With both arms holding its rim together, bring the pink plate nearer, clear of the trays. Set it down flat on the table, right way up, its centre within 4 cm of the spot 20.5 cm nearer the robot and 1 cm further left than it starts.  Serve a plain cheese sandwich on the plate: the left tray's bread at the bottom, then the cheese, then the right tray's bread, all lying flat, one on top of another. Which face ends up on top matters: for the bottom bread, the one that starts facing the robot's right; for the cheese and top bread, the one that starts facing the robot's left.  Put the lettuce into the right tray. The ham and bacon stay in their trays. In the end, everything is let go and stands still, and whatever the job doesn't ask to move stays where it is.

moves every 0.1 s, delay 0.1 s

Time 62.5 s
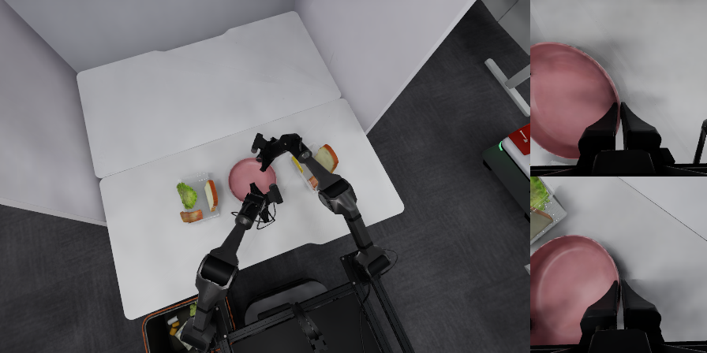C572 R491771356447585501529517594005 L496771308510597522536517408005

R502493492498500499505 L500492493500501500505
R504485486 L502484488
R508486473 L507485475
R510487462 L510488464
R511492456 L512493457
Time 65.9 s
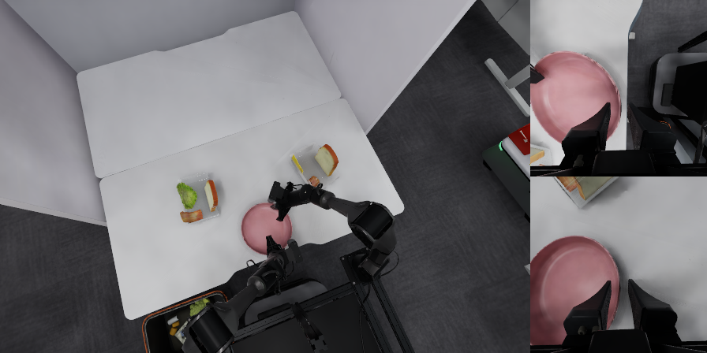C572 R507768306447585502529516594027 L511763258511596525535519408039

R515468502499505499509 L475464515504479497512
R516469508499508497509 L468472522503477499500
R513478508499507497505 L472483520502482500500
R514482515500508497500 L471486521502481500500
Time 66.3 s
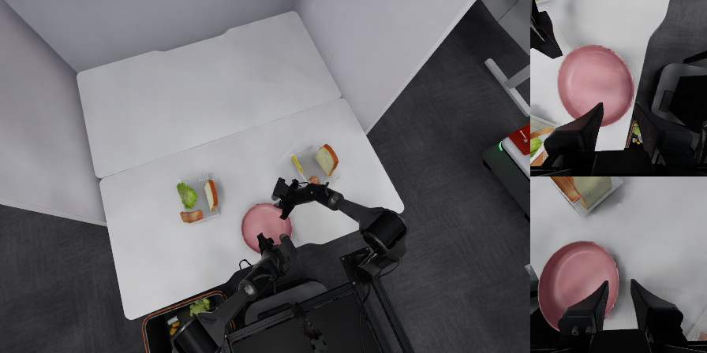C572 R511758307449586505536516592036 L504754263508595531554522419051

R515483520500510496500 L469485523502480500500
R513486518500509497500 L474487519502482500500
R515487520500510497500 L472486521502481500500
R517488522500510496500 L469485524502479500500
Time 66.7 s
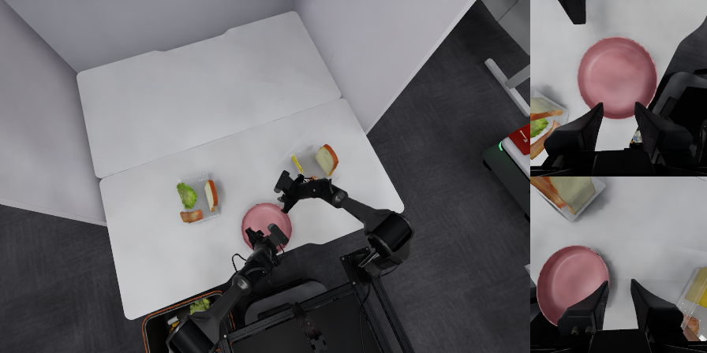C572 R515755312453587510544514589036 L497751269503594533566523429051

R514489518500509497500 L474487519502483500500
R515488520501510496500 L471487520502482501500
R516488522501511496500 L468487522503480501500
R513489519501509497500 L473489518502483501500
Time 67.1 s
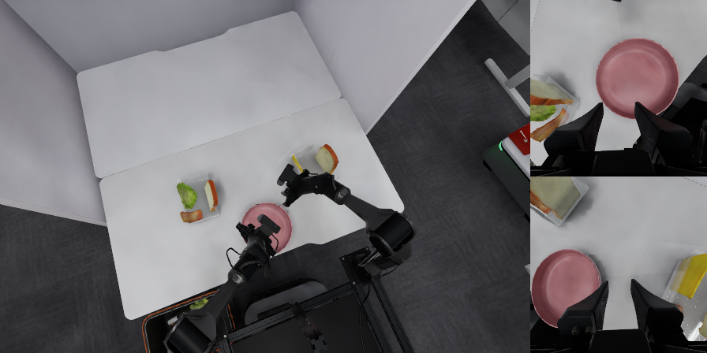C572 R519752319458590515555512583036 L489746277496593537580526445051

R515489520501510497500 L470490520502481501500
R516489521502511496500 L468490522502479501500
R513490517502509497500 L473493518502482501500
R515490519502510496500 L470492519503481501500
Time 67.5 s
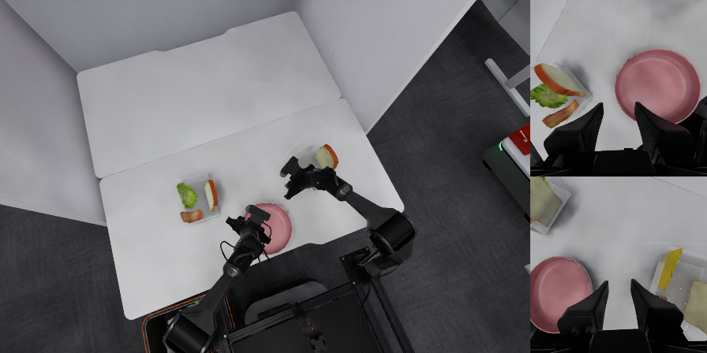C572 R523750325464591521564508576036 L481742285489591539589527463051

R516489520502510496500 L468491521503480501500
R514490517502509497500 L473493517502483501500
R515492519502510496500 L470492518503482501500
R515493520502511495500 L467491520503480501500
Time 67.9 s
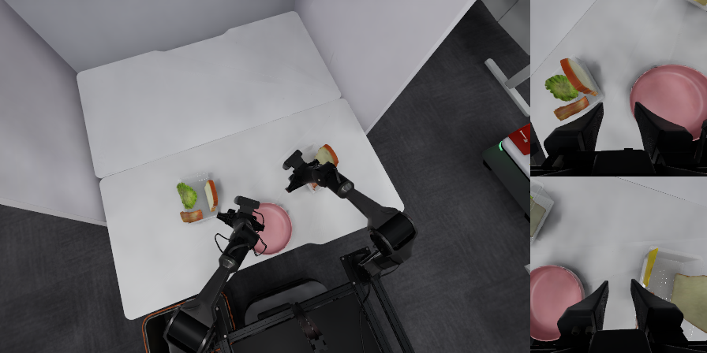C572 R527747330469591526571504570036 L474740291482589541594528479051

R513494517502510496500 L472492517503483501500
R514497517502510495500 L470491519504481501500
R514499517502511495500 L469491519504481501500
R512500515501509495500 L473493517503483501500
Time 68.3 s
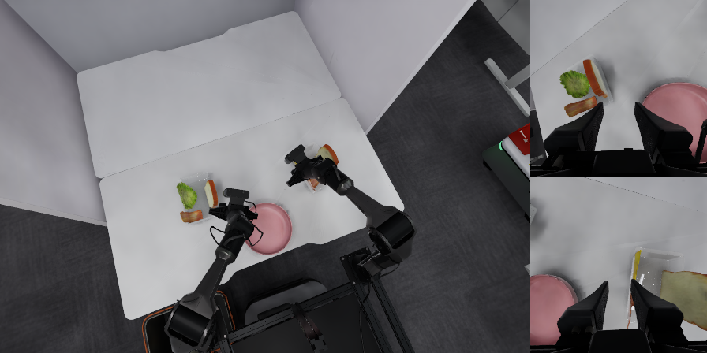C572 R530746336477592532578498562036 L466736299474587542596529499051

R509502513501508496500 L473496515503483501500
R507503511501507496500 L475499513502484501500
R506504509501506496500 L476500511502485501500
R506503508500505496500 L479500509501487502500
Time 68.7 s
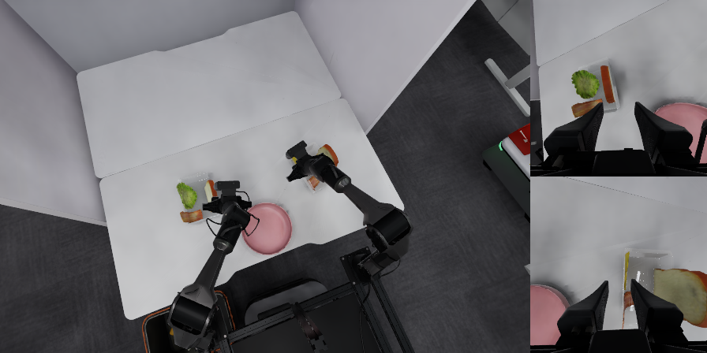C572 R532746339482592534582495556036 L460735304469586541595529513051

R504502505500503497500 L484500505500491502500
R503502504500502498500 L487503503500492502500
R502502503500502498500 L488505502499493501500
R501503503500502498500 L488506502499493501500
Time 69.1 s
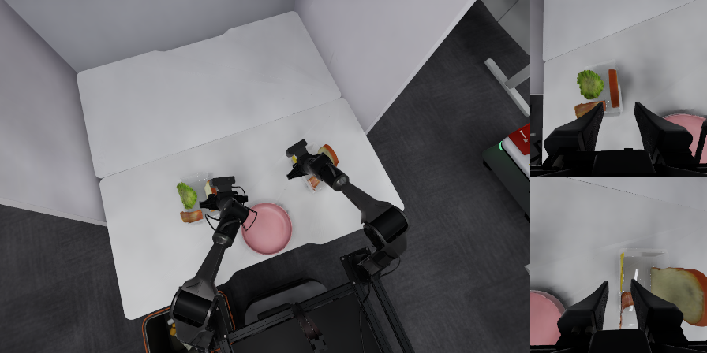C572 R533748341486593535584493553036 L457736307464585539593530521051

R501503503500502498500 L487505502499493502500
R501503503500502497500 L488505502499492502500
R501503503500502497500 L488505502499492502500
R501501502 L490503500499494502500
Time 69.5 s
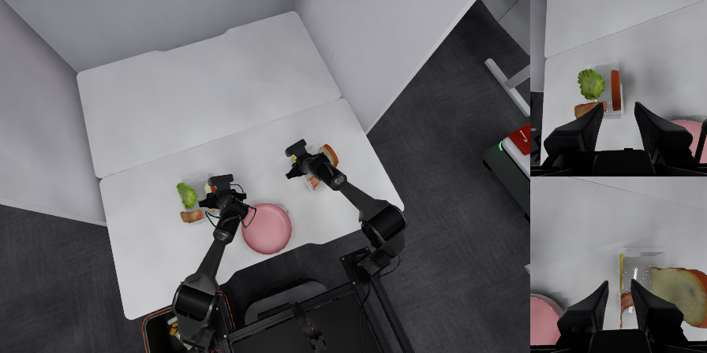C572 R533749342489593535585491552036 L455738308462585537592531525051

R502500501 L491502499499496501500
R502499501 L493500498499497501500
L493500498499497501500
L494500497499497501500
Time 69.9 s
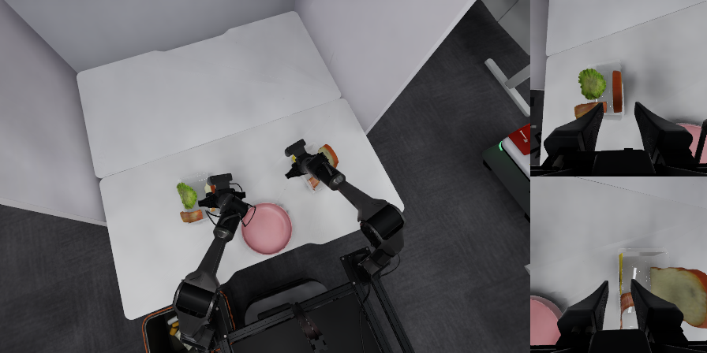C572 R533749342489593535585490551036 L454738309461584536591531526051

L494500497499497501500
L494500497499497501500
L494500497499497501500
L494500497499497501500
L494500497499497501500
L495500498
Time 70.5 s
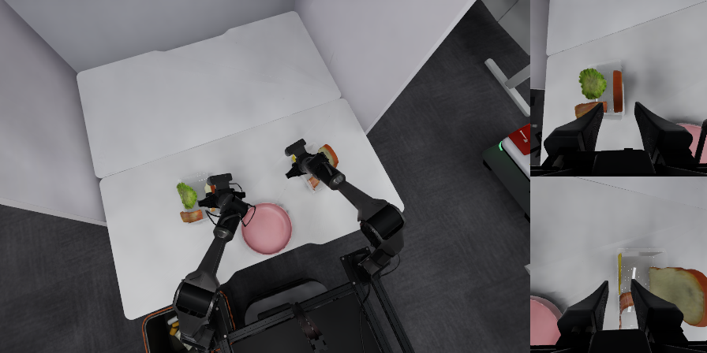C572 R533749342490593535585490551036 L454738308460585535591532527051

L496500499
L498500500
hold
hold
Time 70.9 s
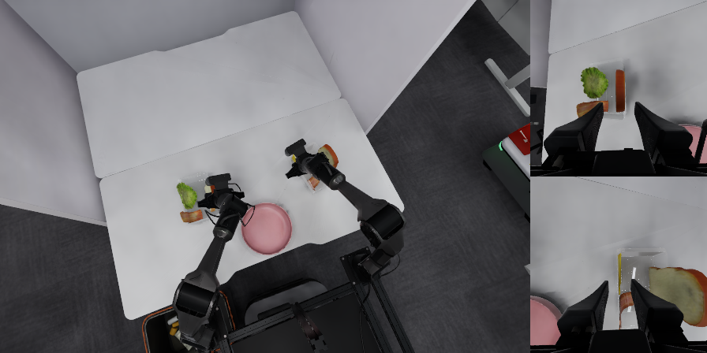C572 R533749342490593535585490551036 L453738308459584535590532528051

R498510504 L496512505500500502500
R497521509501501500500 L492524510499500504500
R495527512 L489531513499500504500
R494526514503502501500 L488532514
R496519511503501501500 L491523512
